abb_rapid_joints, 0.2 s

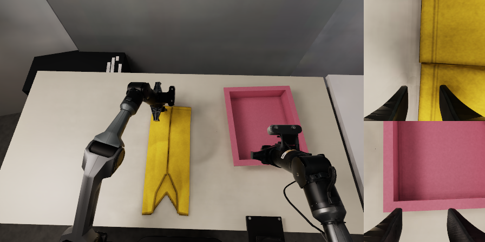R joints 5 71 -54 -1 53 5, 284 -279 213, 45 -1 -89, -1 -100 1, 44. L joints -9 150 -132 -17 59 84, 546 85 27, 25 -31 -92, -96 1 -26, 31. Camera 62 -5 887, 43 1 -90, 3 -100 0
T_ROB_R: MoveAbsJ [4.9,70.6,-53.6,-0.8,53.0,4.9], vmax, fine, tool0;
T_ROB_R: g_MoveTo 44.4;
T_ROB_L: MoveAbsJ [-9.0,150.5,-132.1,-17.3,59.3,83.7], vmax, fine, tool0;
T_ROB_L: g_MoveTo 31.3;

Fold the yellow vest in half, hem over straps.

T_ROB_R: g_MoveTo 44.7;
T_ROB_L: MoveAbsJ [-9.0,150.9,-132.7,-17.2,59.4,83.6], vmax, fine, tool0;
T_ROB_L: g_MoveTo 31.6;
